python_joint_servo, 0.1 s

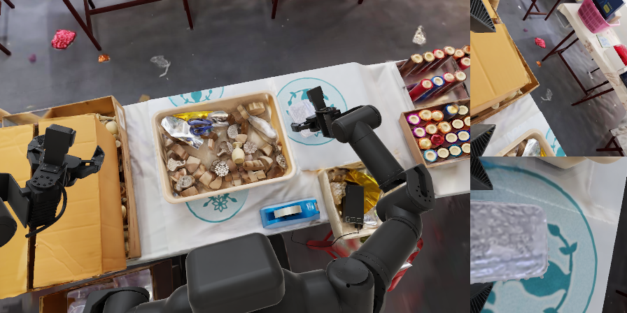R joints 136 -125 -132 -80 -67 56 -1, 553 -372 16, 44 13 -89, 28 -96 0, 108. L joints 38 94 73 -127 128 73 50, 443 347 406, 74 6 -67, -29 -87 -40, 107. Camera 142 -19 1119, 26 -4 -96, -16 -99 0
right.servo_j([2.372, -2.187, -2.299, -1.397, -1.162, 0.971, -0.025])
right.gripper.move(0.108)
left.servo_j([0.668, 1.647, 1.277, -2.220, 2.235, 1.269, 0.871])
left.gripper.move(0.107)

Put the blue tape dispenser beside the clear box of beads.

right.servo_j([2.361, -2.171, -2.313, -1.424, -1.186, 1.000, -0.040])
left.gripper.move(0.108)
